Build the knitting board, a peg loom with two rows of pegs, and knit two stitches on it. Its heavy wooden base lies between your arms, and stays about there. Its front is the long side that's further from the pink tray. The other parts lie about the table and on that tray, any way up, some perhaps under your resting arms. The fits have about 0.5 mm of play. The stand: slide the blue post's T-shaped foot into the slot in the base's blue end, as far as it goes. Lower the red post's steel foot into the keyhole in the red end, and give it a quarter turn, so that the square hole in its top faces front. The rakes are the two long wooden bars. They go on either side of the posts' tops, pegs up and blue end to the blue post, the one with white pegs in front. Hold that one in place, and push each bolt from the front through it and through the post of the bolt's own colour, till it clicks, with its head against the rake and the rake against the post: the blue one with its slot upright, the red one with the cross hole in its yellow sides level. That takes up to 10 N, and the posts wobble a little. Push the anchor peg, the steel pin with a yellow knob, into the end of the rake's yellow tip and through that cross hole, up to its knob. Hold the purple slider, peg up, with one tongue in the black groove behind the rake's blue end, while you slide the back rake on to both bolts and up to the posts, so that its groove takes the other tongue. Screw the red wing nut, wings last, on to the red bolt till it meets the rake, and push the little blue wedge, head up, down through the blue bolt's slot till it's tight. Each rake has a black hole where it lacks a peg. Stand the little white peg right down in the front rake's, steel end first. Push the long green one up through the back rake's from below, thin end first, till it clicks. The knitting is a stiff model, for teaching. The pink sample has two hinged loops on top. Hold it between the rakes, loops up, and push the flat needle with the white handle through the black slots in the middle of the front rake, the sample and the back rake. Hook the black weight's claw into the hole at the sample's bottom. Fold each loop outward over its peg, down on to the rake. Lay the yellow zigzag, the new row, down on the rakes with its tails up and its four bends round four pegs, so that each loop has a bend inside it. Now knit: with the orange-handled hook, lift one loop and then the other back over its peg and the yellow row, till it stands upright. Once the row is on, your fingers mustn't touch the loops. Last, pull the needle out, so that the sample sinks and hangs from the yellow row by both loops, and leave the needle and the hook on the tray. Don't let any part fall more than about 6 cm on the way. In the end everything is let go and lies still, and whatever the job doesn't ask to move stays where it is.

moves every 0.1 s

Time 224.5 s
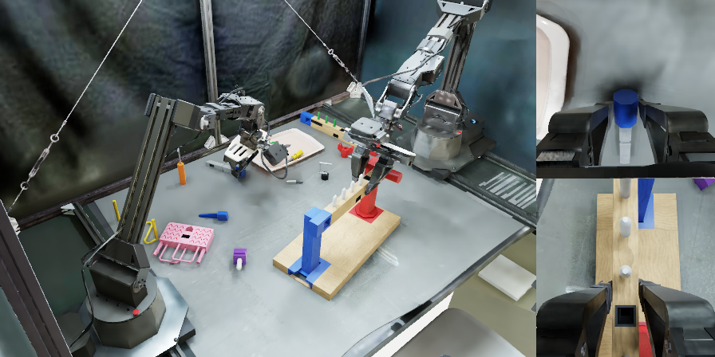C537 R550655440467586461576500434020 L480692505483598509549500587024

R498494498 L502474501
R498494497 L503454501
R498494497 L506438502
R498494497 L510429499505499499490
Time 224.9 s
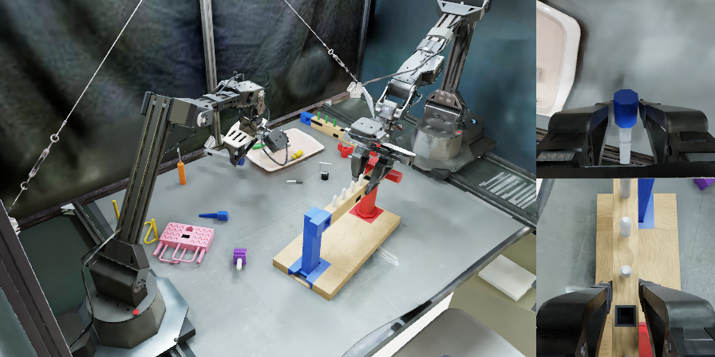C537 R550655440467586461576500434020 L480679505482598509548501588024

R498494498 L513427496507498500490
R498494497 L521426491510497500490
R498494498 L526427487511497501490
R498494497 L528430483513495501490
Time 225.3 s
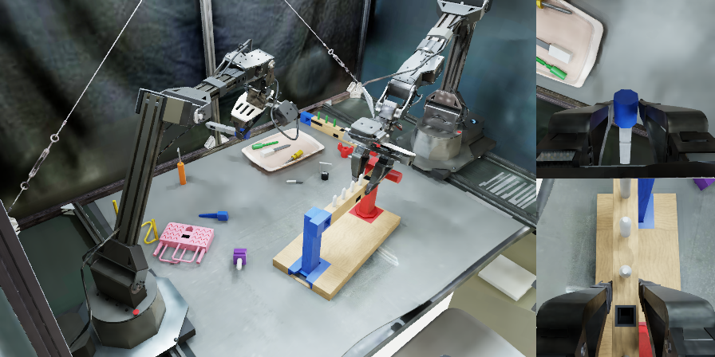C537 R550655440467586461576500434020 L485657502480596517543493590024

R498494498 L530431481515494500490
R498495498 L531434478516493499490
R498494498 L533435475517493498490
R498494497 L534439473518492497490
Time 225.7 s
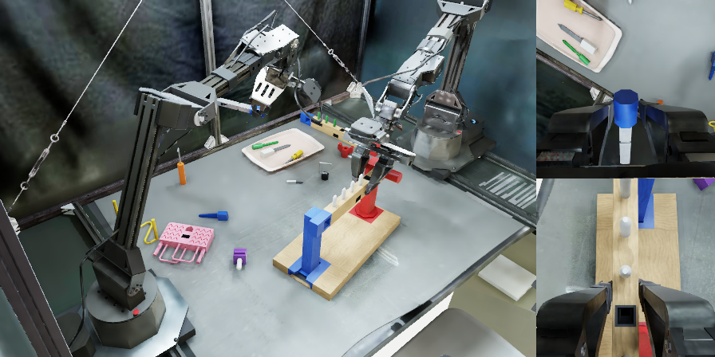C537 R550655440467586461576500434020 L495636494477592531533477592024

R498494498 L536441471520492496490
R498494498 L537445468520493494490
R498494498 L538446466521493493490
R498495498 L538449464521493491490
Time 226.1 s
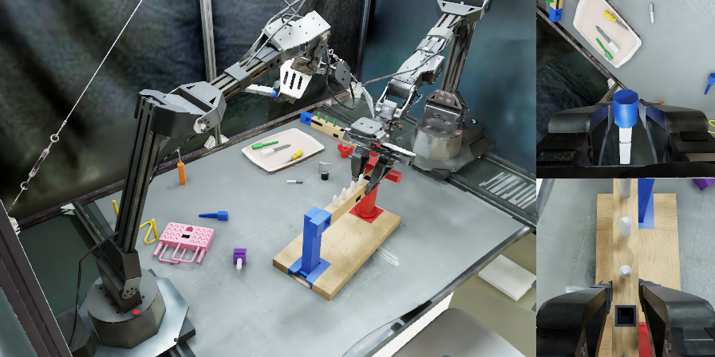C537 R550655440467586461576500434020 L508620484477584549521455587024

R498494498 L538453463521494490490
R498494498 L534461466519496491490
R498494498 L529467469516497491490
R498495498 L525470472515497492490
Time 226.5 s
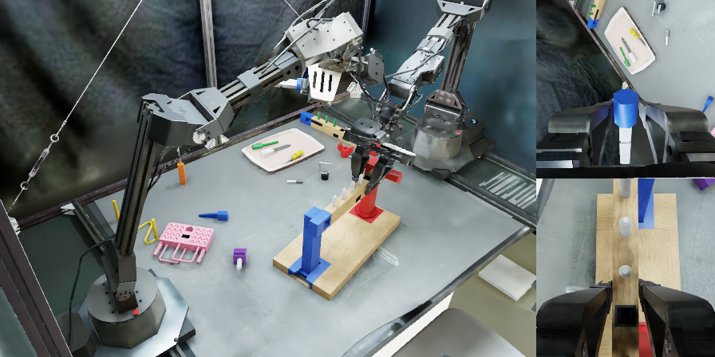C537 R550655440467586461576500434020 L520609472482574564511436576024

R498494498 L515477483510498494490
R498494498 L517479481510499493490
R498494498 L520480477511499492490
R498494498 L525478471513499491490
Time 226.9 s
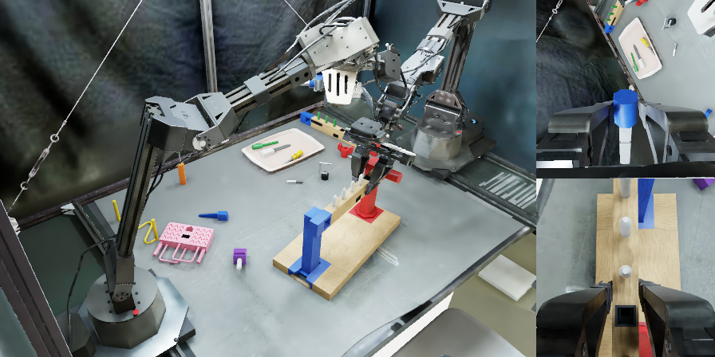C537 R550655440467586461576500434020 L527604465485568572503427569024

R498494498 L520481477510501493490
R498494498 L520483477510501493490
R498494498 L520484476511500492490
R498494498 L525483470512501491490
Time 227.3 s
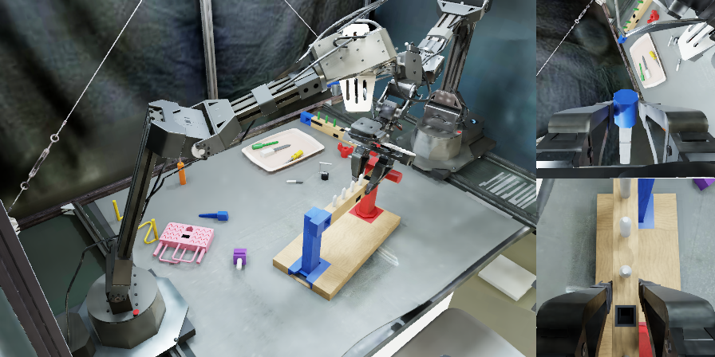C537 R550655440467586461576500434020 L534599457490560579497420560024

R498495498 L522487474509502494490
R498494498 L522491475509503494490
R499494497 L522494474510502494490
R498494498 L526495469511502494490
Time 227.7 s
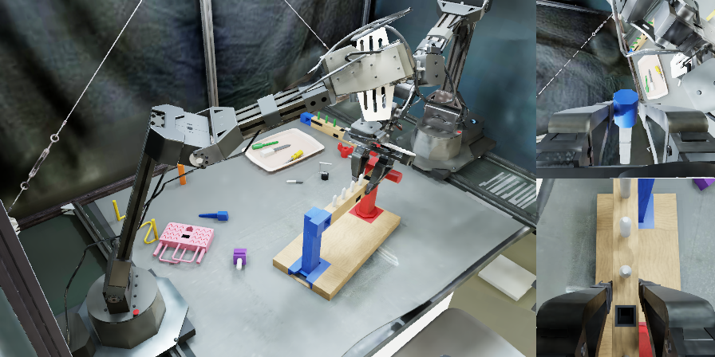C537 R550655440467586461576500434020 L541596448496552585491415551024

R498494497 L523498474508503496490
R498494498 L522501473508503497490
R498495498 L521500472509503495490
R498494498 L525501467510504495490
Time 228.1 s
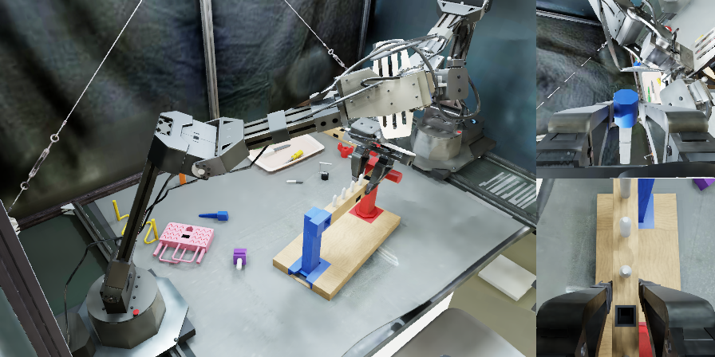C537 R550655440467586461576500434020 L548595438502544590486411544024

R498494498 L521502473508504497490
R498494498 L520504472508505498490
R498494498 L520507471509505497490
R498494498 L523508466510506497490
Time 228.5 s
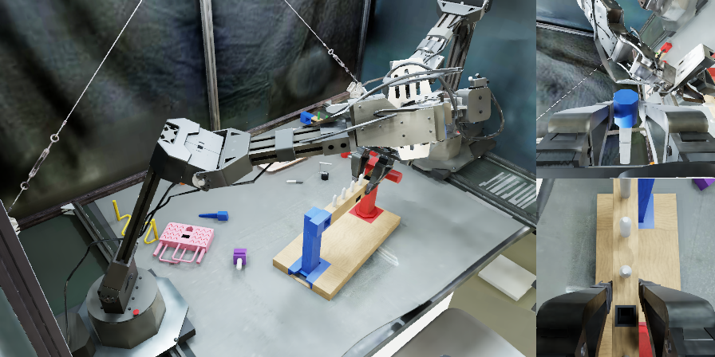C537 R550655440467586461576500434020 L554596428508536593484408537024

R498494498 L519506471508505499490
R498494498 L517509472507505499490
R498494498 L517512471508505499490
R498494498 L520514465509506499490
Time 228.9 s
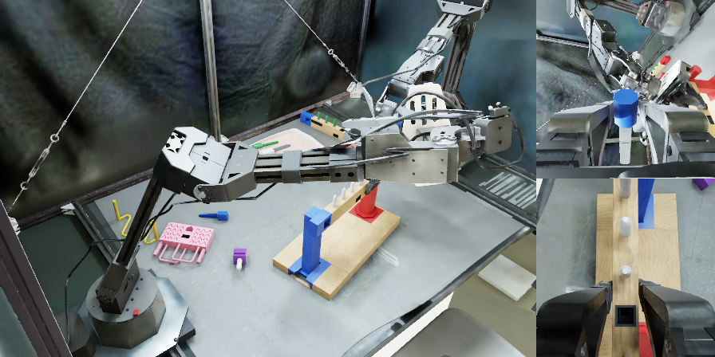C537 R550655440467586461576500434020 L560600419514529595484406531024

R498494498 L516511471507505499490
R498494498 L515512471508506499490
R498494498 L515515470508506499490
R498494498 L516520466509507500490
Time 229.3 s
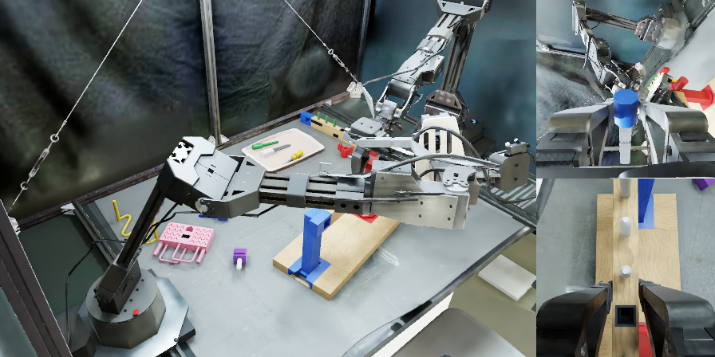C537 R550655440467586461576500434020 L565604409520521596485404525024

R498494498 L513516472507506501490
R498494498 L511518473508506501490
R498494498 L509521472508506501490
R498494498 L510526470509507502490
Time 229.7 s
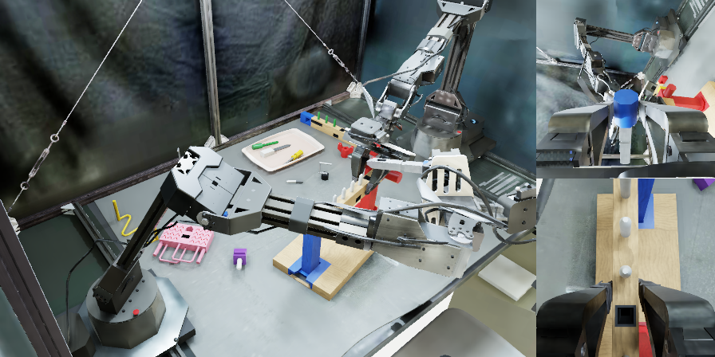C537 R550655440467586461576500434020 L568611400526515595487403519024

R498494498 L508519474507506501490
R498494498 L506522476507506502490
R498494497 L504527478507506502490
R498494498 L503522484506505502490
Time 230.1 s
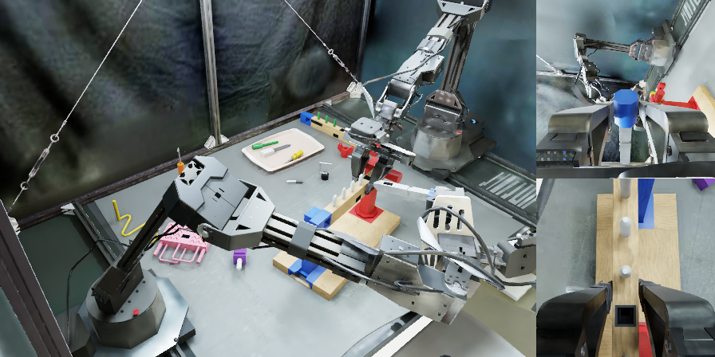C537 R550655440467586461576500434020 L570620393532509594490401513024

R498494498 L502510490504503501490
R499494497 L501502495
R498495498 L501500497
R498494498 L501500497
R498494498 L501500497
R498494497 L501500498
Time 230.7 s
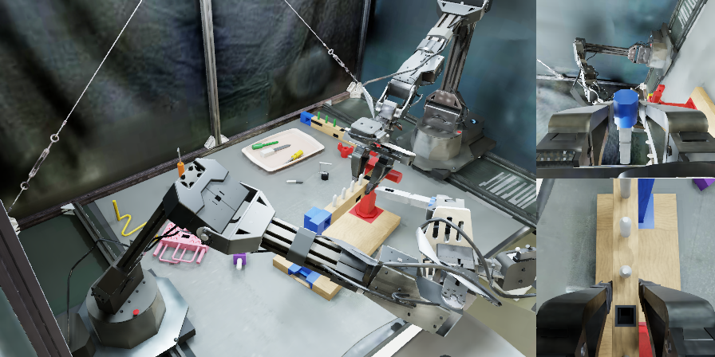C537 R550655440467586461576500434020 L571621391534508594491401512024

R498494498 L501500497
R498494498 L500500498
R498495498
R498494498
R498494498 L500499498
R498494498
R498494498
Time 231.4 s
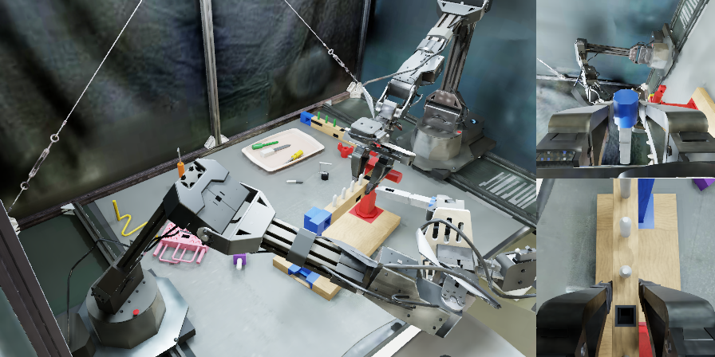C537 R550655440467586461576500434020 L571621391534507594491401511024

R498494498
R498494498
R498494498
R498496498
R498495498
R498495498
R498494498
R498494498
R498494498
R498494498
R498494498
R498494498
R498494498
R498494498
R498494498
R498494498
R498494498
R498494498
R498495498
R498494498
R498494498
R498494498
R498494498
R498495498
R498494498
R498494498
R498494497
R498494498
R498495498
R498494498
R498494498
R499495497
R498495498
R498494498
R498494498
R498495498
R499494497
R498494498
R498495498
R498495498
R498494498
R498494498
R498495498
R498494497
R498494498
R498494498
R498494498
R498495498
R498494498
R498495498
R498494498
R498494498
R498494498
R498495498
R498494498
R498494498
R498495498
R498494498
R498495498
R498495498
R498494498
R498495498
R498495498
R498494498
R498494498
R498494498
R498495498
R498495498
R498495498
R498495498
R498494498
R498494498
R498495498
R498494498
R498495498
R498495498
R498494498
R498495498
R498495498
R498495498
R498495498
R498494498
R498494498
R498495498
R498495498
R498495498
R498495498
R498495498
R498495498
R498495498
R498494498
R498494498
R498495498
R498495498
R498495498
R498495498
R498495498
R498494497
R498495498
R498495498
R498495498
R498495498
R498495498
R498495498
R498495498 L496484501501500502490
R498495498 L493469503502500504490
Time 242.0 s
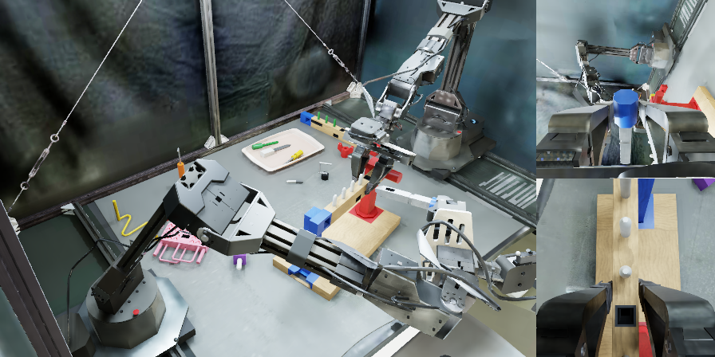C537 R550655440467586461576500434020 L570620391534507594495401509024

R498495498 L490462509504499509490
R498495498 L487460515506498512490
R498495498 L489472518507498515490
R498495498 L490481522507498516490
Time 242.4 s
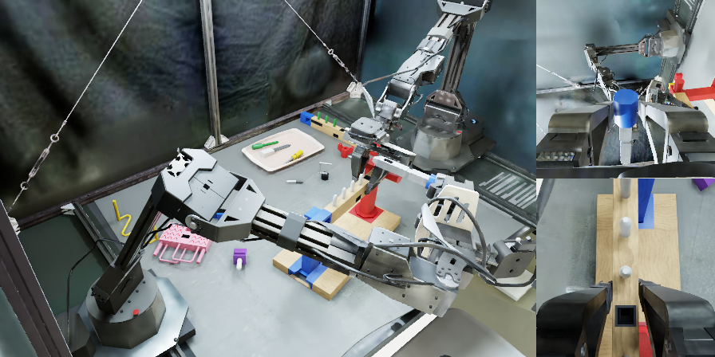C537 R550655440467586461576500434020 L568612394533506594514401501024

R498495498 L492497522508498518490
R498494498 L494506520508499518490
R499495497 L495519512507500512490
R498495498 L495527505505501507490
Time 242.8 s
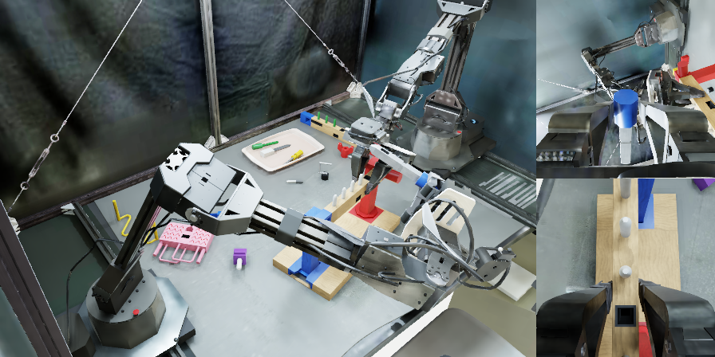C537 R550655440467586461576500434020 L566617399531503595533406493024

R498494498 L495533501504502504490
R499495497 L495537495501503499490
R499495497 L495539491499504495490
R498495498 L495536487499504493490
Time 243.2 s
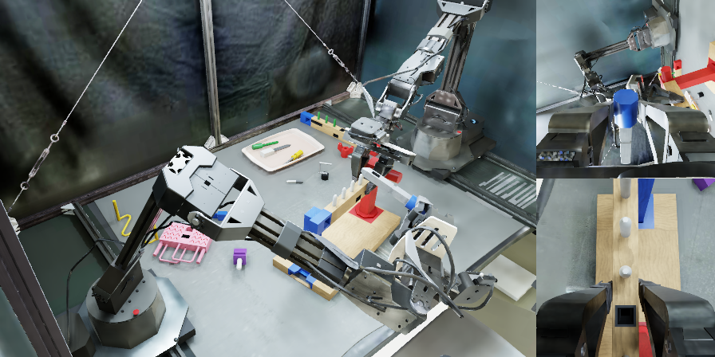C537 R550655440467586461576500434020 L564629398534502594529405491024

R498494497 L496528488499503494490
R498495498 L496522490499503494490
R498494498 L495518492498502494490
R498495498 L495516495498502495490
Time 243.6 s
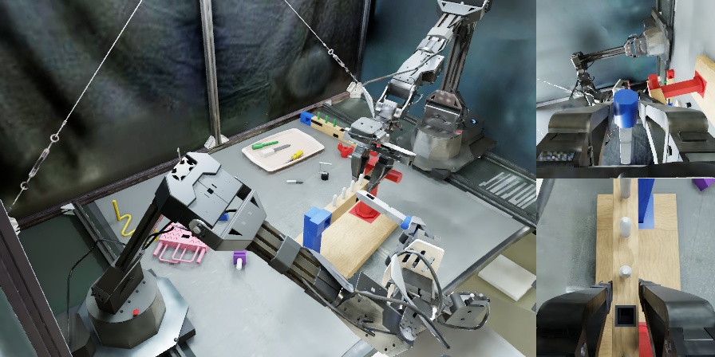C537 R550655440467586461576500434020 L563636394537501593520402493024

R498495498 L496514495499502496490
R498495498 L497512495499501497490
R498495498 L498511495499501497490
R498495498 L497510496499501497490
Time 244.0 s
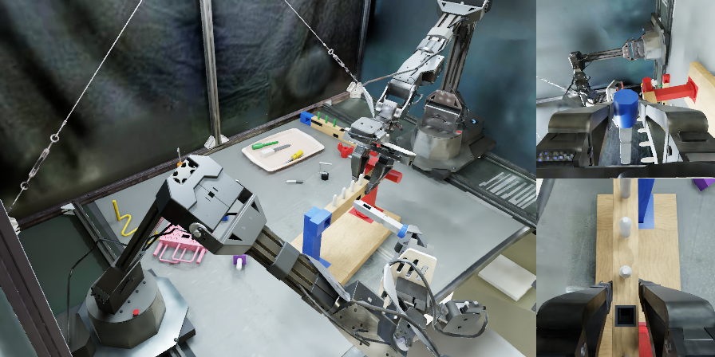C537 R550655440467586461576500434020 L562639393539501592515401495024

R498495498 L496511496
R498495498 L497510496499501498490
R498495498 L498507497
R498495498 L498505498
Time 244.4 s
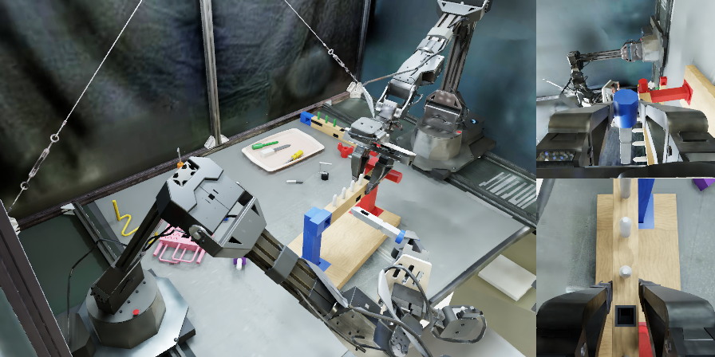C537 R550655440467586461576500434020 L561641392540501592512401496024

R498495498 L498504500
R498495498 L498503500
R498495498 L499502500
R498495498 L499502500
R498495498 L499502500
R498495498 L499502499
R498495498 L500501499
R498494497
R498494498
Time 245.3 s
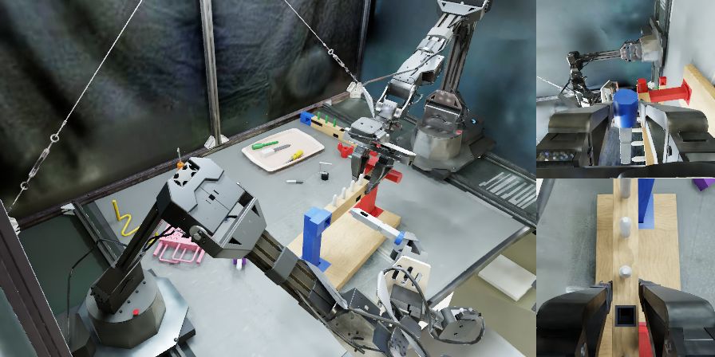C537 R550655440467586461576500434020 L561642392540501592513401495024

R498495498
R498495498
R498495498
R498495498
R498495498
R498495498
R498495498 L495509499499501496490
R498495498 L491516498497502492490
R498495498 L490519497497503492490
R498495498 L491517497498502495490
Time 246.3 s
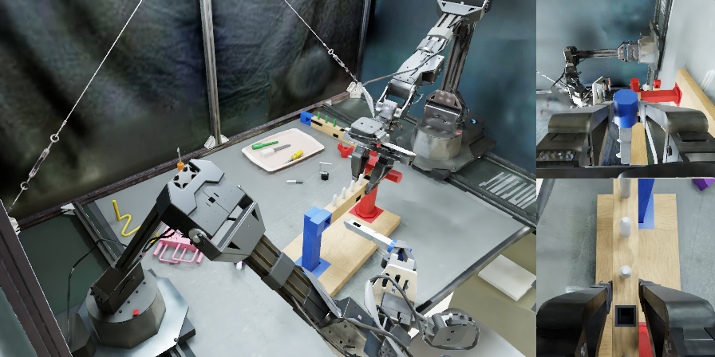C537 R550655440467586461576500434020 L558647391542501591503400499024

R498495498 L495511498499502497490
R498495498 L495507502
R498495498 L494507505
R498495498 L494506505500501499490
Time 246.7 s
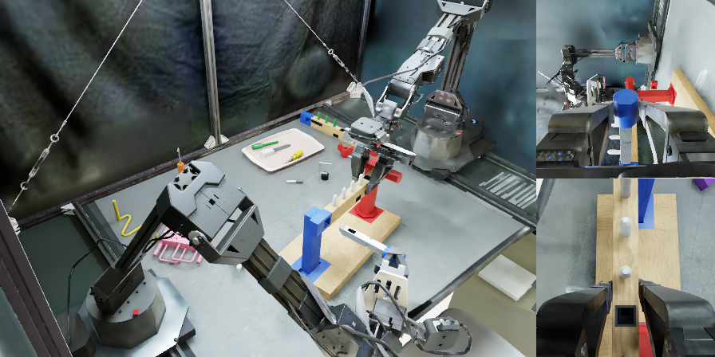C537 R550655440467586461576500434020 L556650391543500590501400500024

R498495498 L494504506
R499495497 L494504506
R498494498 L493503506499500499490
R498495498 L495501505
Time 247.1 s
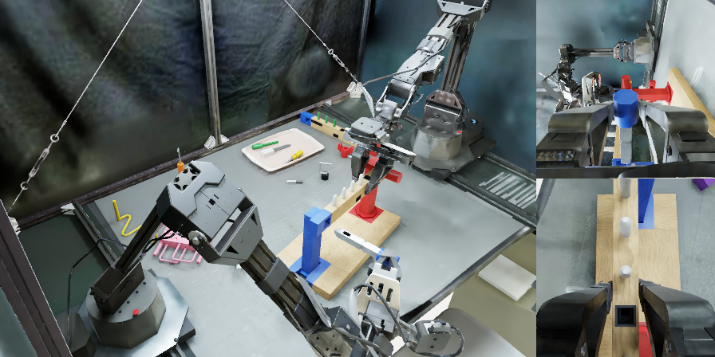C537 R550655440467586461576500434020 L555652392544500590501400500024

R498494498 L496498504
R498494497 L497496504
R498495498 L498496503
R498495498 L499496503
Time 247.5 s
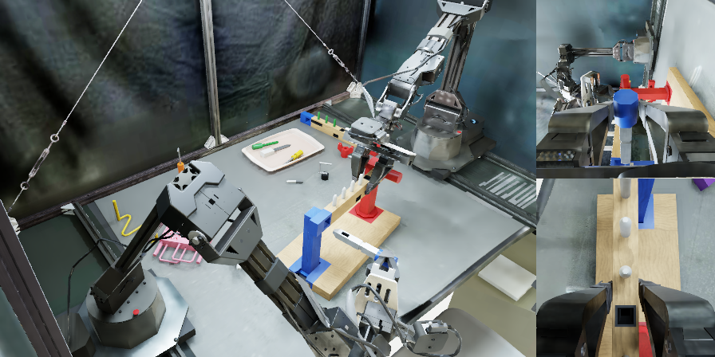C537 R550655440467586461576500434020 L554653392544500590501400500024

R498495498 L499496503
R498495498 L499496503
R498495498 L499496503
R499495498 L499497503
R498495498 L499497503
R498495498 L499498503
R498495498 L499498503
R498495498 L499498503
R498495498 L499497503
R498495498 L500498503
R498495498 L500497503
R498495498 L500498503
R498495498 L500498503
R498495498 L499498503
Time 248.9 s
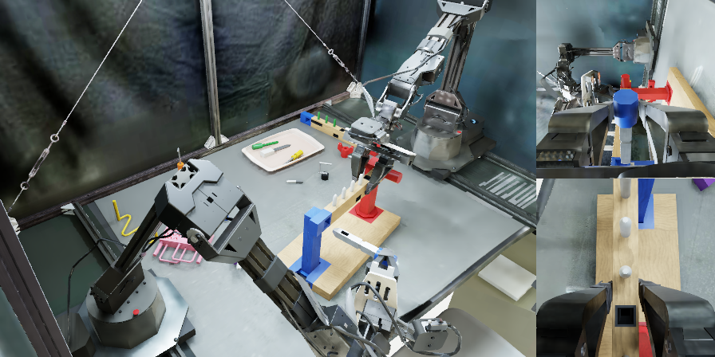C537 R550655440467586461576500434020 L554652393544501590500400500024

R498495498 L500498502
R498495498 L499498501
R498495498
R498495498
R498495498
R499495498
R498495498
R498495498
R498495498
R498497498501500500490
R498499498503500498490
R498499498503500498490
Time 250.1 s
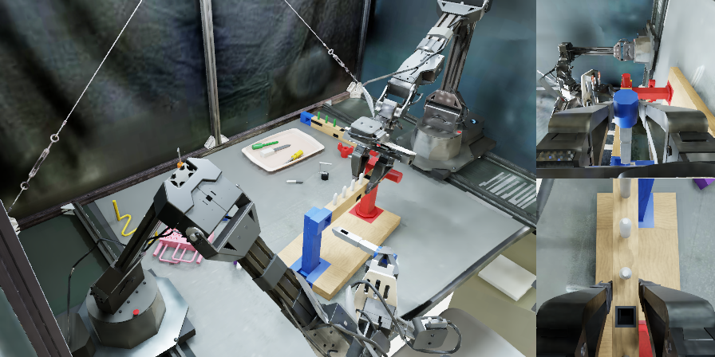C537 R550655440468587462576500434020 L554652393543501590500400501024

R498500497
R498500497
R498500497
R498500497
R498500497
R498501497
R498501497
R498501497
R498499497
R498500497
R498501497
R498501497
R499503498
R500505498501500499490
R499505498
R499505498
R499505498
R499505498
R499505498
R499505498
R499505498
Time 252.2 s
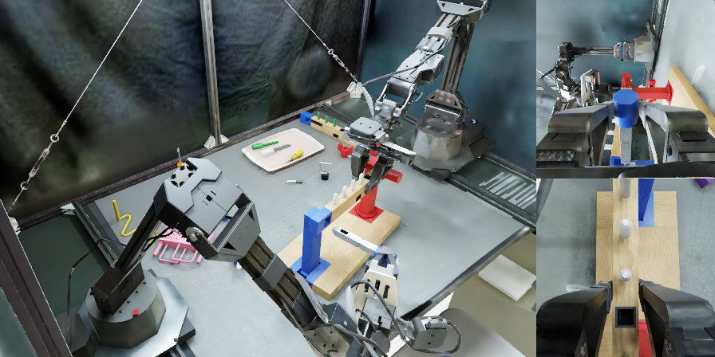C537 R550655440468587463575500434020 L554652393543500590500400500024

R500505499
R500504499
R500505499
R500504499
R500504499
R500504499
R500507499503500497490
R500510500504500496490
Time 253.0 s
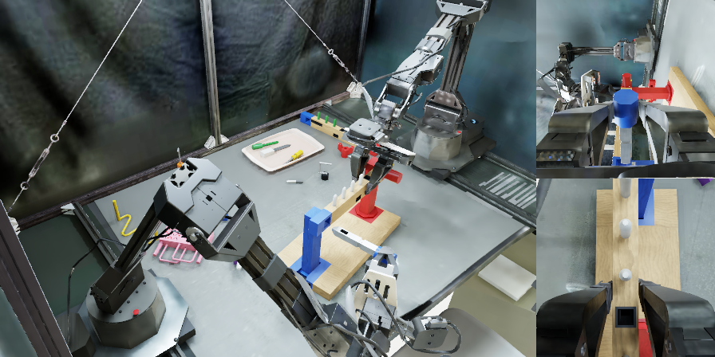C537 R550655440469588465575500434020 L554652393543500590500400500024

R500511500504500496490
R500509500503500497490
R500507500502500498490
R500506500
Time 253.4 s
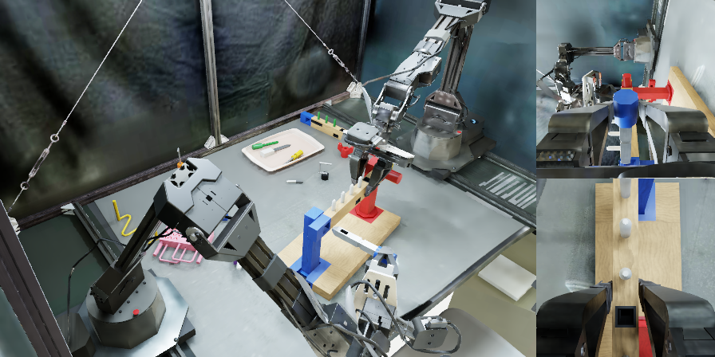C537 R550657440471590467575500434020 L554652393543500590500400500024

R500505500
R500505500
R500505500
R500505499
R500505499
R500505500
R500505500
R500505499
R500505499
R500505500
R500504500
R500503501
R500503501
R500504501
R500503501
R500504501
R500503500
R500503501
R500503501
R501503500
R500503501
R500503501
R500503501
R500503501
R500503501
R500502500
R500503500
R500502500
R500503501
R500503501
R500503500
R500503500
R500502501500500501490
R500501501499500502490
hold
